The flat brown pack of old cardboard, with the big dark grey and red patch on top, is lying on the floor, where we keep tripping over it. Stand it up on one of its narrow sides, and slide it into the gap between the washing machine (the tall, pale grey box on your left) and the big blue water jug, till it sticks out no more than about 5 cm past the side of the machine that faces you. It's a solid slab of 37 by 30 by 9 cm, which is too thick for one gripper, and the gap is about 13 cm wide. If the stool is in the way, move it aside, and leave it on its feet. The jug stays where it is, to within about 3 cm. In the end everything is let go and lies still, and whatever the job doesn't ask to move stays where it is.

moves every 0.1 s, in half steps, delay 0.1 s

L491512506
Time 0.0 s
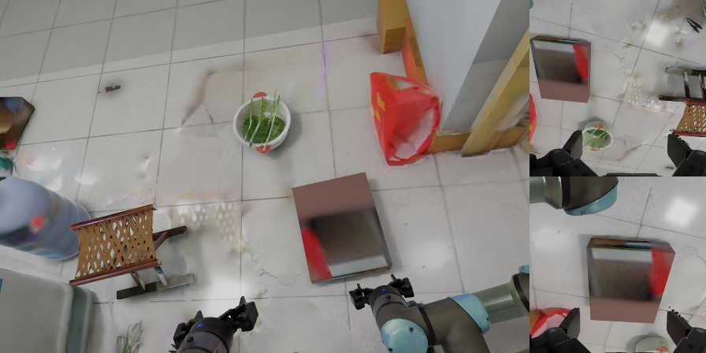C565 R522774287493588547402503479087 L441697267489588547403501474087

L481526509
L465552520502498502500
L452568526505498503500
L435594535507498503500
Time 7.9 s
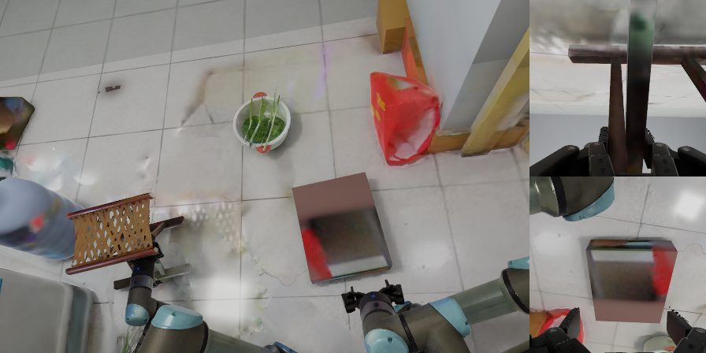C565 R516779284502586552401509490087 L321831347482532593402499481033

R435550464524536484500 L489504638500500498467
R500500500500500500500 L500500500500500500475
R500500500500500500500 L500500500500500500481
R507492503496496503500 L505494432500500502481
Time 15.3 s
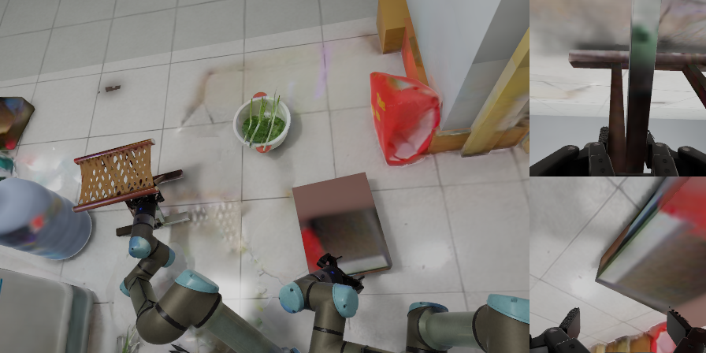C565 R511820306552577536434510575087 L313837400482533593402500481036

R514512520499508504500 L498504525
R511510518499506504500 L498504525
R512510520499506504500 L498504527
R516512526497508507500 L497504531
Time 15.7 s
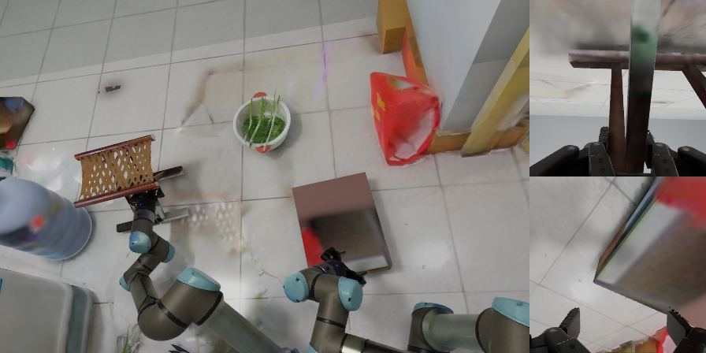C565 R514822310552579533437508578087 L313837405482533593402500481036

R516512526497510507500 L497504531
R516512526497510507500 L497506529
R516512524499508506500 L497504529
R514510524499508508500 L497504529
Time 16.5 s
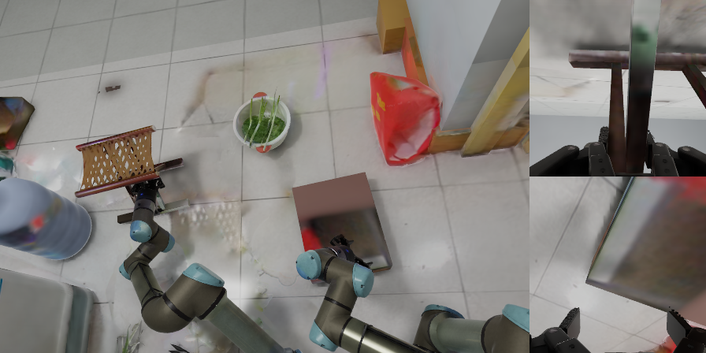C565 R520826320548584526446505584087 L312837415482533593402500481036

R516510526499508506500 L500504522
R516512524499508506500 L498504523
R516510524499508506500 L497504521
R516510524499508506500 L497504521
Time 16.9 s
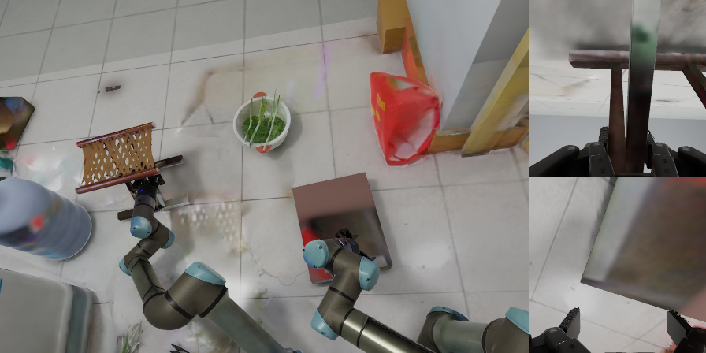C565 R523828324546586523449504586087 L312837418482533593402500481036

R514510520499508504500 L499504518
R512508522499506506500 L499506516
R512510522499506506500 L498506512
R515510526499506508500 L498506511
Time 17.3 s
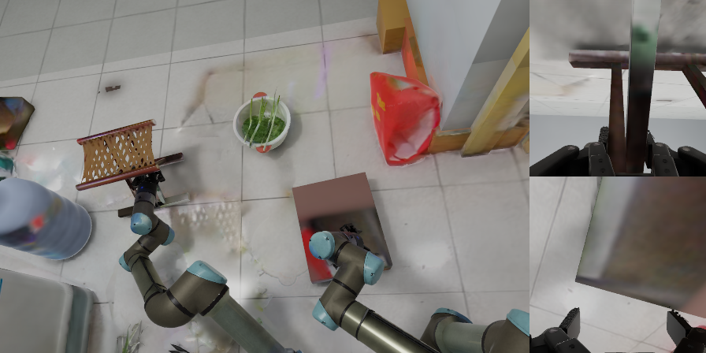C565 R526830328544587521453503588087 L311837421482533593402500481036

R514512524499508506500 L500504510
R516512526499508506500 L500506512
R516512526499508506500 L500506512
R515510526499506506500 L498506512
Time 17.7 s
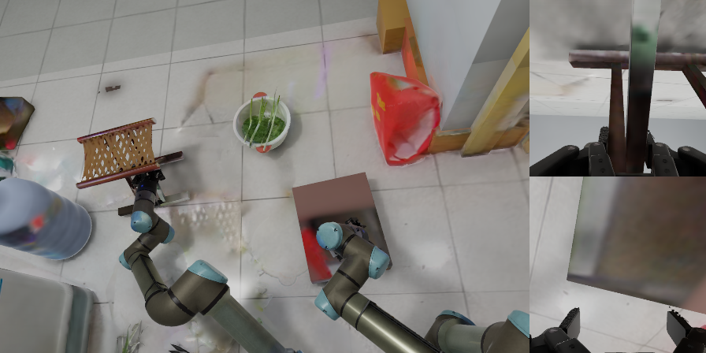C565 R530832332542589518457502590087 L311837423482533593402500481036

R512508520499506506500 L498504511
R512508520499506506500 L499506508
R512510522499506506500 L501508506
R513512526499506506500 L501508504
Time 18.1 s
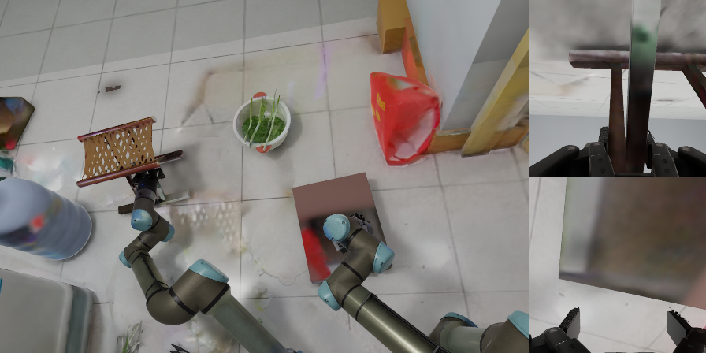C565 R533834336539591516461501592087 L311838425482533593402501481036

R513512526499508506500 L499506504
R515512526497508507500 L499506504
R515512526497508507500 L499508506
R515514526499506506500 L499508506
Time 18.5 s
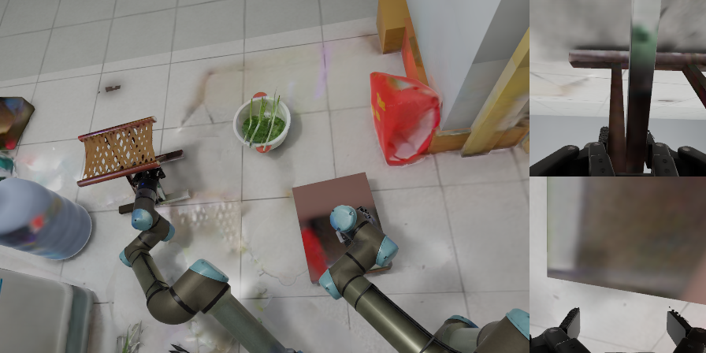C565 R536836340537592513465501594087 L311838425482533593402500481036

R512512520501506504500 L499508504
R512512520499506504500 L500506502
R512512522499506504500 L500506502
R513512526499506506500 L500508502
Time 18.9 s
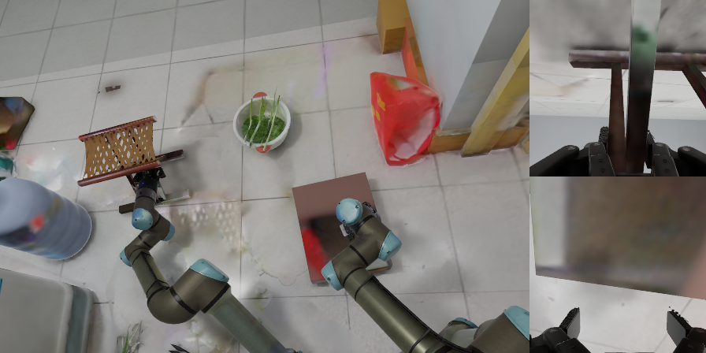C565 R539838344535593511469500595087 L311839426482533593402501481036

R513512526499506506500 L500508500
R513514526497508507500 L500506500
R515514526499508506500
R512514524499506506500 L500504500
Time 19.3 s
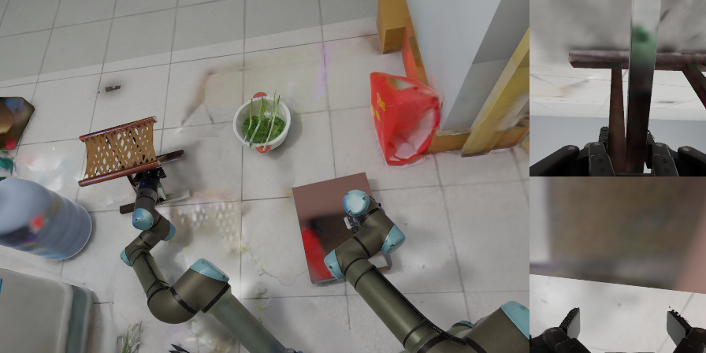C565 R541841349532594509473500596087 L311840426483534593402501481036

R512510522499506504500
R510510521499506504500 L500502500500500500540
R509508519499506504500 L500502500500500500540
R507510519499504504500 L500502500500500500540
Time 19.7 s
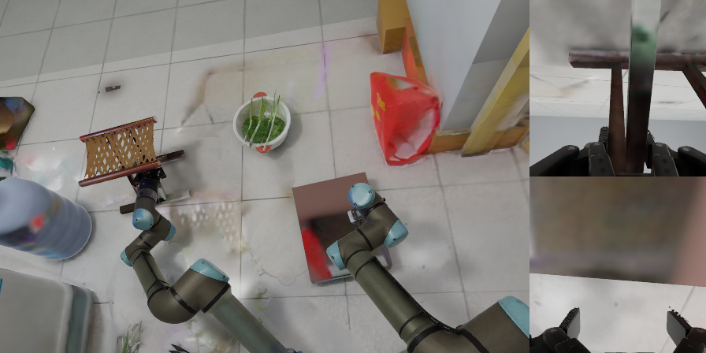C565 R544843352530595507477500597087 L311840426482533593402500481043

R507508517499504504500 L500504500500500498535
R507508515 L500504500500500498523
R506506513501504504500 L500504500500500498511
R504506513 L500506500
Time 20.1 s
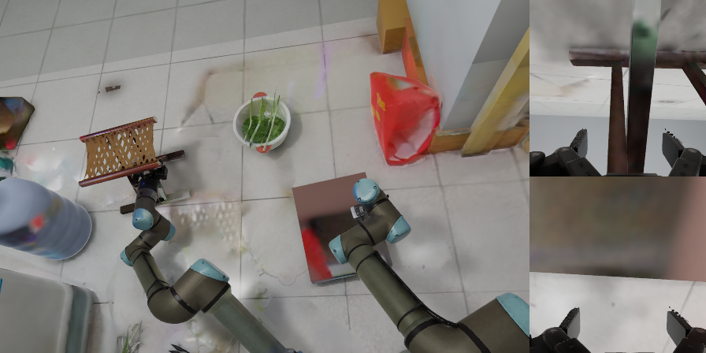C565 R546844355528596506479500598087 L311840426483533593402501481079

R504504511501504504500 L500504500
R502504512
R502504510
R502504510498502502500
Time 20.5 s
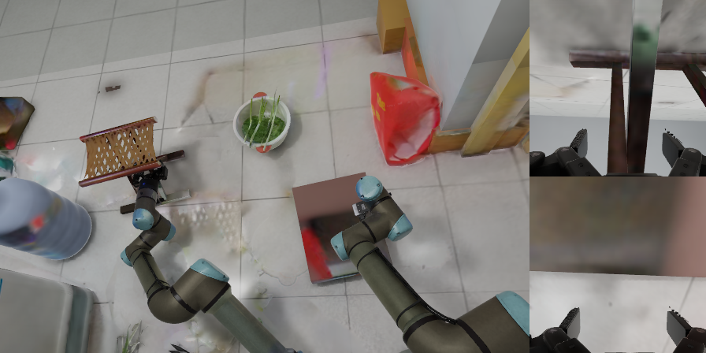C565 R547845357527596505480500598087 L311840426483533593402501481079

R501502508
R501502508
R501502506
R501502508500502502500
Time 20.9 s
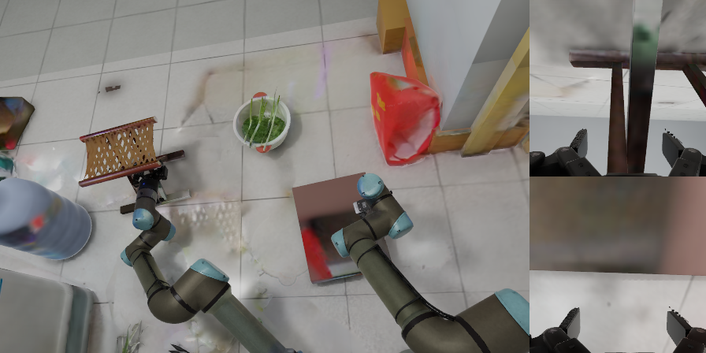C565 R547846358526596504481501598087 L311840426483533593402501481079

R501502506
R501502506
R501502506
R501502506
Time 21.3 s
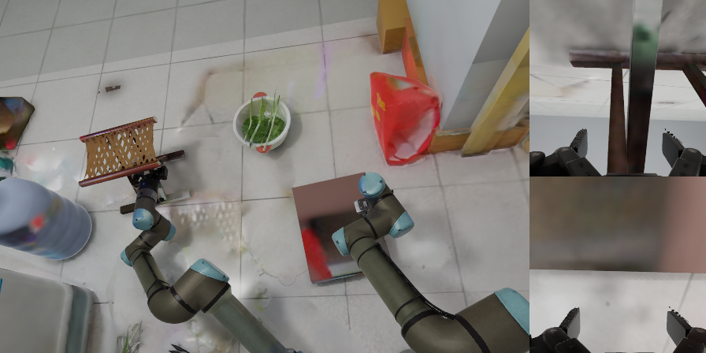C565 R548846358526597504482500598087 L311840426483533593402501481079

R499500508500502502500
R499500506
R499502506
R501502506
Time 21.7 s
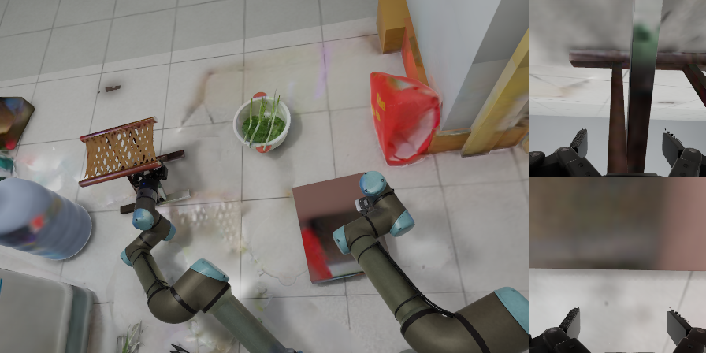C565 R548846359525597504483500599087 L311840426483533593402501481079

R501502508500502502500
R501502508
R499502504
hold
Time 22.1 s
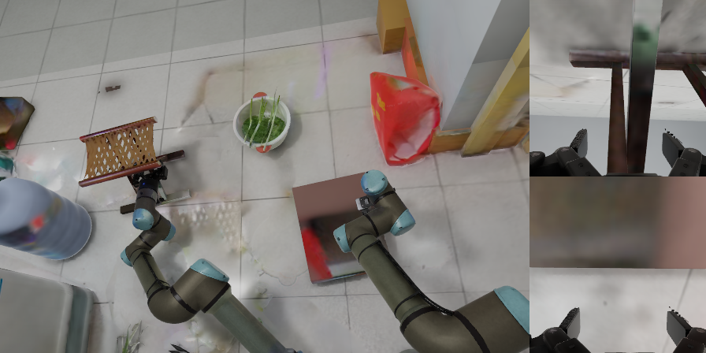C565 R549847360525597504484500599087 L311840426483533593402501481079

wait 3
R496512503 L502498486
R497524505 L505494471
R497542505 L512486439
R496550503 L515478418
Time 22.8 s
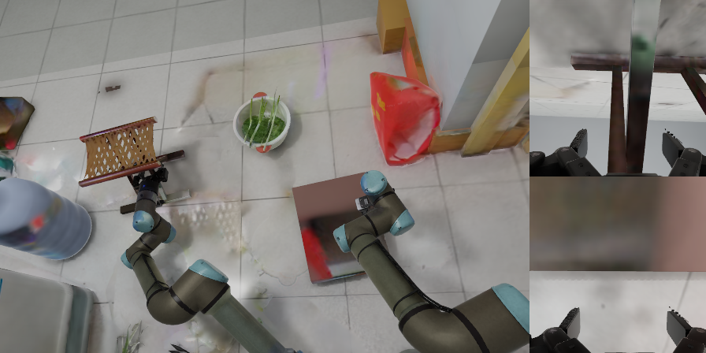C565 R548850361524597504484500599087 L312840421483534593402502481079

R492558501 L523476387495496497500
R490558502 L529474369491490493500
R488552500 L538480364479476481500
R488544500 L539488372469464471500
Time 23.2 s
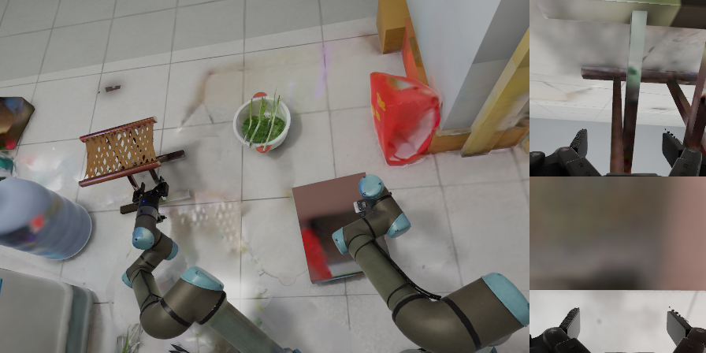C565 R547860361524597504484500599087 L317837399479540589403505475079

R471526495499500504500 L544500389459458464500
R458512493497500507500 L546504401459458464500
R445500489496500513500 L548508415459458464500
R444498491497500517500 L549510419461458462500
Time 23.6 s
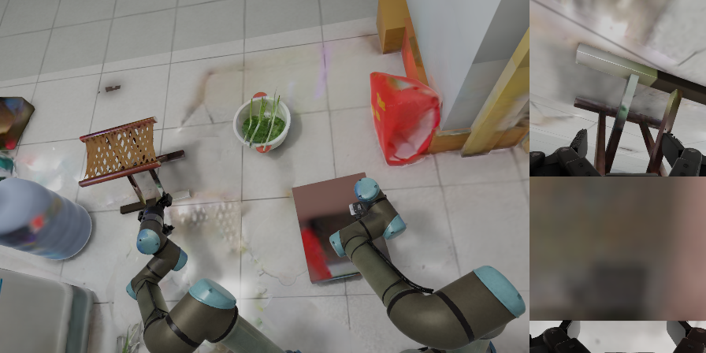C565 R540864360521598503484501599087 L325838380470567568417516447079

R431498489496500525500 L552514426459458462500
R421496489497500529500 L551516429459458462500
R409494487496500535500 L552516434459458464500
R407494487494500537500 L552514436461458464500
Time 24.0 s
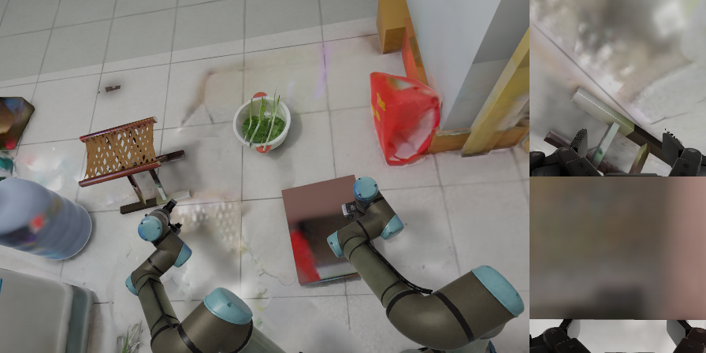C565 R527863358503600500484500599087 L334842366475589539439517423079

R406496485493500542500 L555518440459458464495
R408500485493500542500 L555518440459458464495
R408504485491500540489 L557522444459458464494
R408508483486500537489 L559528443459458464500
